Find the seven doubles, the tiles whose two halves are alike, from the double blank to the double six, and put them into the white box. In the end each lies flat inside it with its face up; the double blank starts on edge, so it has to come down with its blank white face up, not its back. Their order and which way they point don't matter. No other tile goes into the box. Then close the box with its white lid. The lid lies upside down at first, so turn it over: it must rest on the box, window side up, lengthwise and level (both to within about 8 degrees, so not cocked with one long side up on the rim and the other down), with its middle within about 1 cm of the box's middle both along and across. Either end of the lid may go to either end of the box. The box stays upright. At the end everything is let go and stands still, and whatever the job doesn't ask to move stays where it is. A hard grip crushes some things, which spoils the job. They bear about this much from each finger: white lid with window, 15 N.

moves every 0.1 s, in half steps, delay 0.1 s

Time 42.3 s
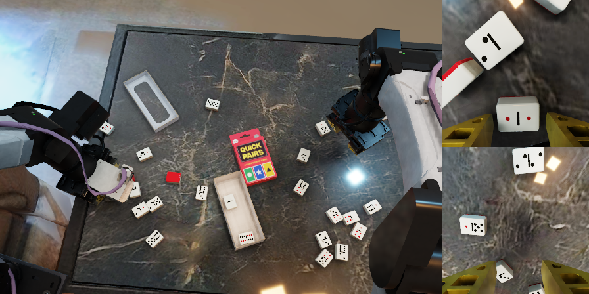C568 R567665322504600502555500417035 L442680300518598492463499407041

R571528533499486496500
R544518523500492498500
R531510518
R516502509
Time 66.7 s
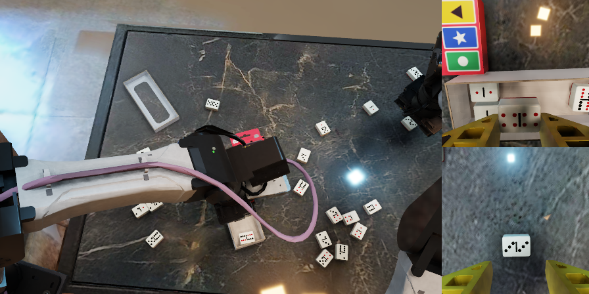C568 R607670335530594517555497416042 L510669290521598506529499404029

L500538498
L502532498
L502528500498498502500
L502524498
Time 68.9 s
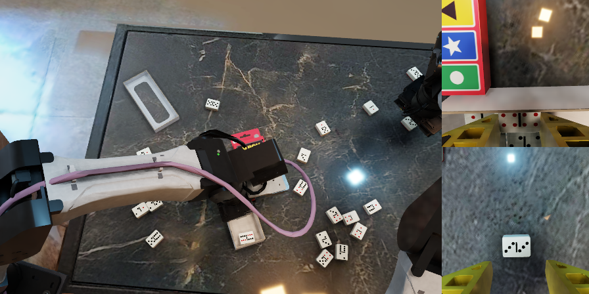C568 R607670335530594517555498416042 L511677293521598506530500405029

L497504497
L497504497
hold
hold
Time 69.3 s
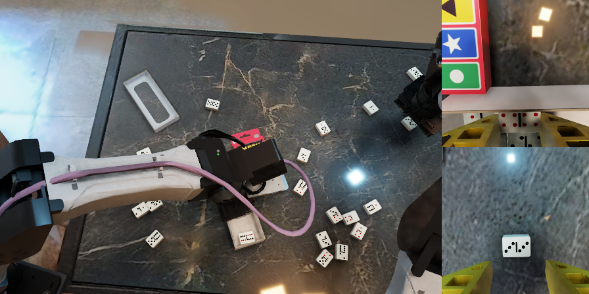C568 R607670335530594517555498416042 L511677293521598506530500405029

hold
L500502498500500500514
L500500498500500500506
hold
hold
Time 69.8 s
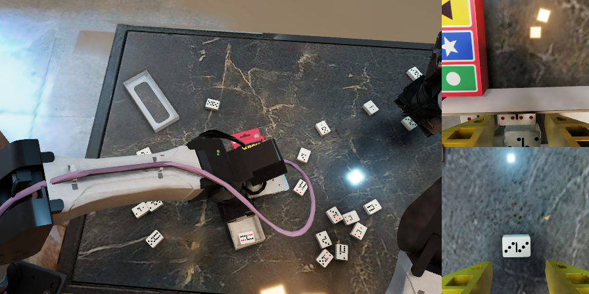C568 R607670335530594517555498416042 L511677293521598505530499405037

L498492500
L498484500
L493462497501500504500
L491440498
L487416505499494504500
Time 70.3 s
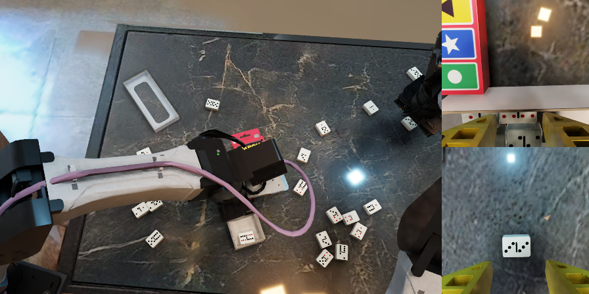C568 R607670335530594517555498416042 L510677292519598505530499405035

L488394513500490502500
L489398552503464497500
L483416588505438495500
L467440630509406496500
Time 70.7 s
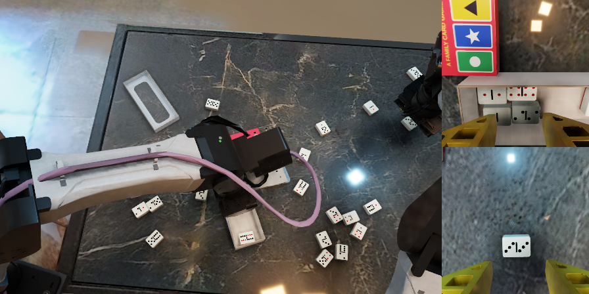C568 R607670335530594517555498416042 L509669295516599505537499407035

L459458657511384495500
L457478667513378495500
L453500668513378495500
L456514653511404495500
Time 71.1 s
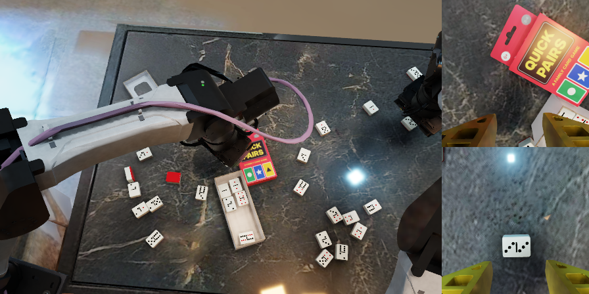C568 R607670335530594517555498416042 L504664319513598517578500438035

L464516641511428493500
L473510610509458494500
L485506587507478496500
L492498557506490499500
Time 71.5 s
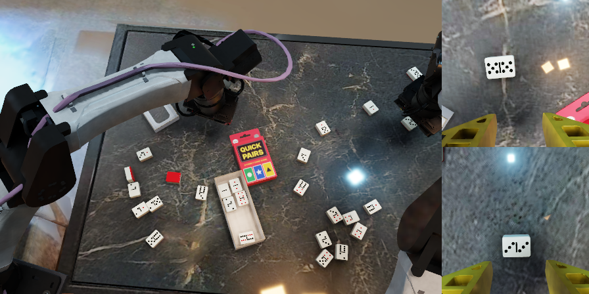C568 R607670335530594517555498416042 L498670340507597523595500469035

L498494537506494499500
L500490518506498499500
L503486512
L504486509
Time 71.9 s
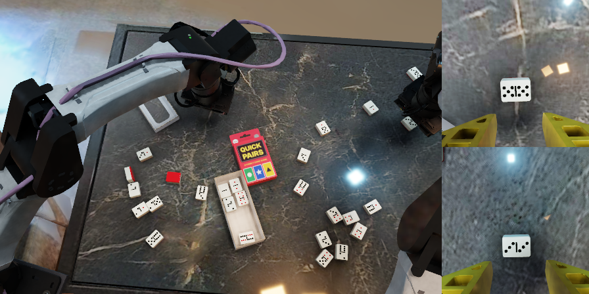C568 R607670335530594517555498416042 L496671345507597524596500473035

L504486507
L504486507
L504486507
L504486507
L504486507
L504488507
L501490506
L500494502
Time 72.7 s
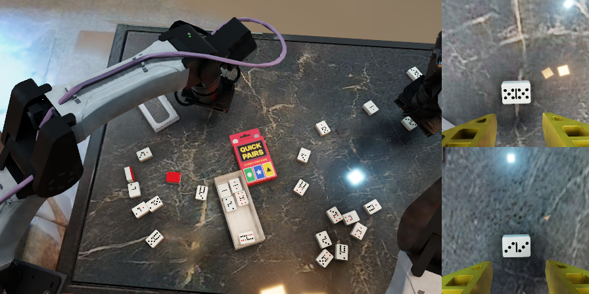C568 R607670335530594517555498416042 L497670346507596526596500473035

hold
hold
L501510504500500500506
L502524508502500498506
L502538508
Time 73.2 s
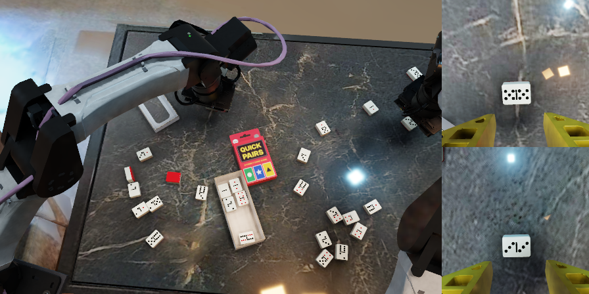C568 R607670335530594517555498416042 L497670346507596526596500473038

L499552506
L494552501
L496546501498498500500
L496540501
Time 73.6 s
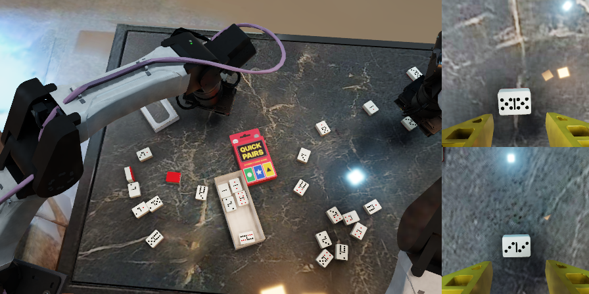C568 R607670335530594517555498416042 L497675347508596527596500472040

L494540499497498503500
L491538498
L489536496495498505500
L489532496495498505500
